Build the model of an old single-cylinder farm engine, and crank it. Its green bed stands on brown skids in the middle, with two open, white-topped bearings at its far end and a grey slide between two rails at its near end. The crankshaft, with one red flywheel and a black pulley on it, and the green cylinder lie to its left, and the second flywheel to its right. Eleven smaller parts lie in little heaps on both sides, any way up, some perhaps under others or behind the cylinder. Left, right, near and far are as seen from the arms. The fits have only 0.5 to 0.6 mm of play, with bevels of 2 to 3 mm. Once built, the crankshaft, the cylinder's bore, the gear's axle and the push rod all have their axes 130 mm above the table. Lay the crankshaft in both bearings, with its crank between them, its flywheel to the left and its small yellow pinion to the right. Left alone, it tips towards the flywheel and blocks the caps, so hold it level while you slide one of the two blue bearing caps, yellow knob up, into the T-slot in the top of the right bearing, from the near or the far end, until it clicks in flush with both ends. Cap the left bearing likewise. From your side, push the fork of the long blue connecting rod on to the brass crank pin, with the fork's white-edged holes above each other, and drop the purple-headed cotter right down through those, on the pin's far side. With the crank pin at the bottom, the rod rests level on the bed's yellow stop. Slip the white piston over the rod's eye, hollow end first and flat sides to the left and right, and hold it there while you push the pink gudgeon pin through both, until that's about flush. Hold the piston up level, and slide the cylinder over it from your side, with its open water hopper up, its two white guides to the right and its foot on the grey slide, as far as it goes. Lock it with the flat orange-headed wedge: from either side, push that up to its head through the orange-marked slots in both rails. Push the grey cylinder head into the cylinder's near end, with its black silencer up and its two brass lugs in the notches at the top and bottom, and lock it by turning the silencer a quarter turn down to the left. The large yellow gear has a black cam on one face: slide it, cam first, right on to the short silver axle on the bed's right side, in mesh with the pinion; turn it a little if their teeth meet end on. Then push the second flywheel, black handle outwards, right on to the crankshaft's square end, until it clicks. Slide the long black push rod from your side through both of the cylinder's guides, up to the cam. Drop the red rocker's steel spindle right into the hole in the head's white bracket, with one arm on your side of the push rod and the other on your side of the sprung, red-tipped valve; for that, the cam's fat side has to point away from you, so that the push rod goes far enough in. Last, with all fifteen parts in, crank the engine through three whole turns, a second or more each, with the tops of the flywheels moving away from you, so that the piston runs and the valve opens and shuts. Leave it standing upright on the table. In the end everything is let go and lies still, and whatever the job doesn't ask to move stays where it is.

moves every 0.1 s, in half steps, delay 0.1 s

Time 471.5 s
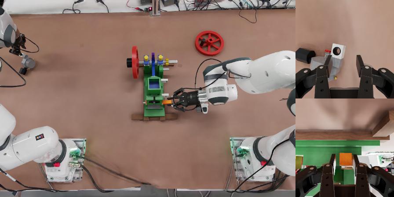C571 R521745329412547501499501400033e609604294 L293740414469595505519501598046e352618315

R520506499
R520506499
R520504499
R520504499
R520504499
R520504499
R520504499
R518504498
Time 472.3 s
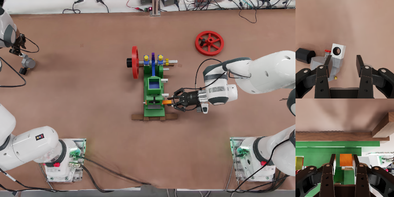C571 R522745329412548502498500400033e609604294 L293740414469595505519501598046e352618315

R516502498
R510498498
R508496498
R506496498
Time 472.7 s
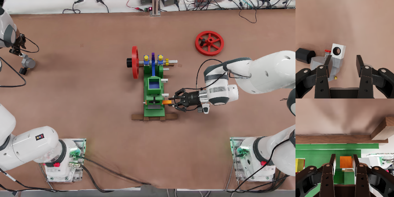C571 R524746329413549502498500400033e609604295 L293740414469595505519501598046e352618315

R506496498
R506496498
R506496498
R506496498
R506496498
R504494498
R502494498
R500492498
R500492498
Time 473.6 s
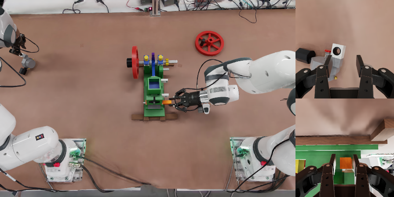C571 R524746329413549502497499400033e609604295 L292739414469595505520501598046e351617313

R500492500
R508486498 L500480492504506494500
R518482498 L502458484510512488500
R532472497 L503442474519522478500
R542464497 L505430466525528471500
R554450491502486502500 L497444454527530469500
R560440488504476502500 L489462446529530469500
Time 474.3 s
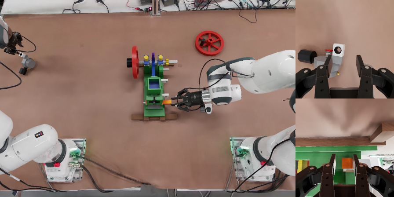C571 R529746329413550501498500400033e612603293 L292732411481597516530490595046e348613307

R558432484506464502540 L493502462525526475500
R555430477508458500540 L498534484521520481500
R541428469508452500540 L506550506514512488500
R529428461510450498540 L511554524510506492500
